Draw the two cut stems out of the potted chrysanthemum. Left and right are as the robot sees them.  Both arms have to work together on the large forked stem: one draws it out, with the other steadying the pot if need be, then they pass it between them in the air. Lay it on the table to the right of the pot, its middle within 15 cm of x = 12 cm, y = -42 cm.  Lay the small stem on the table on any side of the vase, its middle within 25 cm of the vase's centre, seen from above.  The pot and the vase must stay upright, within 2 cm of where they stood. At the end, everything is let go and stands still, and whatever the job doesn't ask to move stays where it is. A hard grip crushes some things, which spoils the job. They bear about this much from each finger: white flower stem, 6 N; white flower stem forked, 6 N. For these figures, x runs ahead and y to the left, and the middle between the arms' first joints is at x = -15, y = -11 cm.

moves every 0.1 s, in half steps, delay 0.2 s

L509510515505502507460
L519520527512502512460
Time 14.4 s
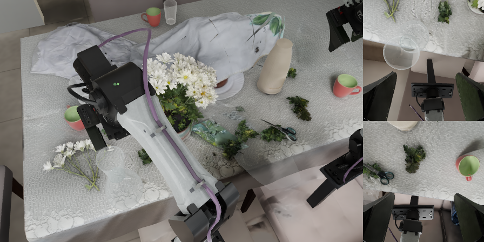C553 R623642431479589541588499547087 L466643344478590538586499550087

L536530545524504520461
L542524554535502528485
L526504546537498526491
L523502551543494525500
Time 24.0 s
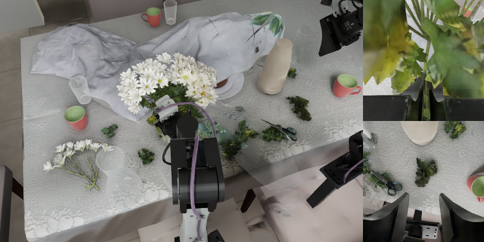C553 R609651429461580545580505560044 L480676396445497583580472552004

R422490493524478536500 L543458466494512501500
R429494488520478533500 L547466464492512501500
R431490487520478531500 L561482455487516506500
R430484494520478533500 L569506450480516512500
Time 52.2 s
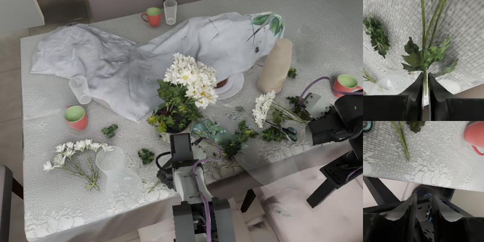C553 R624690388514572568558438553022 L485711350475586544569548445005

L500500500500500500517
L500500500500500500517
L500498502502500502512
L499496506
L499496506
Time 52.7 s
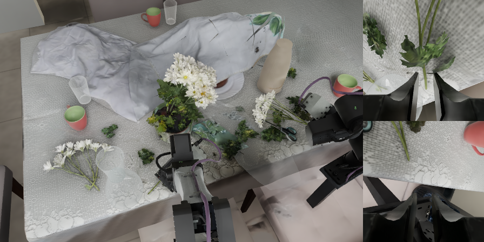C553 R624690388514572568558438553022 L486712349475587543569547444021

L497494507
L493482495
L491468483
L491450473
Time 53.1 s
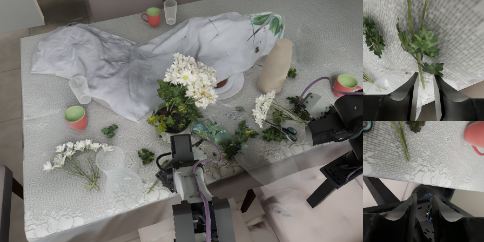C553 R624690388514572568558438553022 L486711349475587543568547444021

L492440467
L497420468
L500394478
L505372481
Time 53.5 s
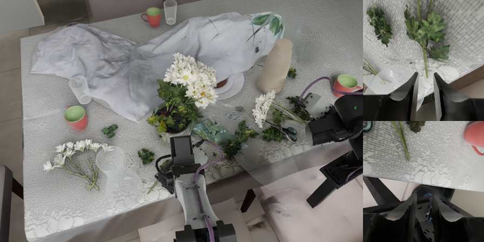C553 R624690388514572568558438553022 L485705344474586544568549445021

L509368468
L510416462495498497500
L506458466491498495500
L506490475491498495500
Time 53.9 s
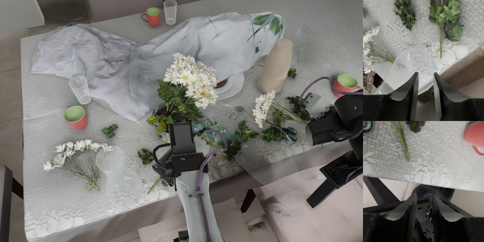C553 R624690388514572568558438553022 L485685344474584548567551447021

L504492487
L502486498
L500484502
L501484504
